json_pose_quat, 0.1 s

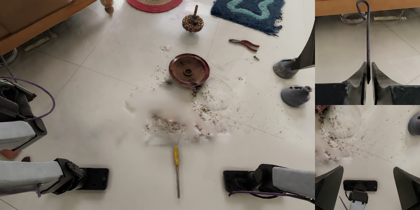R 276 -353 306, 47 1 -88, 1 -100 -1, 87. L 313 564 134, 78 62 -1, 62 -78 0, 8. Camera 42 23 580, 40 2 -91, 2 -100 -1
{"right": {"position": [0.276, -0.353, 0.306], "rotation": [0.005, -0.970, -0.003, -0.242], "gripper": 0.087}, "left": {"position": [0.313, 0.564, 0.134], "rotation": [0.233, -0.670, -0.233, -0.665], "gripper": 0.008}}

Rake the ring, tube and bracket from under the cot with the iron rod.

{"left": {"position": [0.313, 0.567, 0.135], "rotation": [0.236, -0.665, -0.235, -0.668], "gripper": 0.000}}
